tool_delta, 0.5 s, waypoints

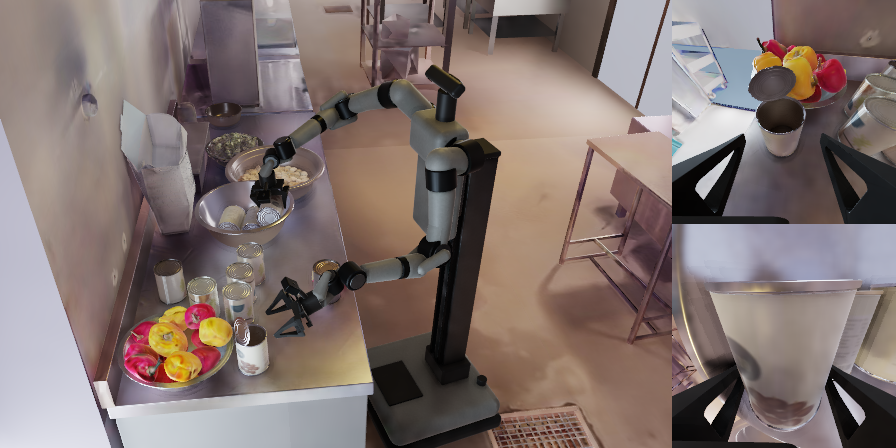R -225 1166 1818, 10 99 -2, -99 10 6, 85. L -167 1147 1206, -88 37 -30, -32 0 95, 90. Camera 1280, 0 56 83, 100 0 0

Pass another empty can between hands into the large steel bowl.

R500501493500500500505 L473495539500500500500
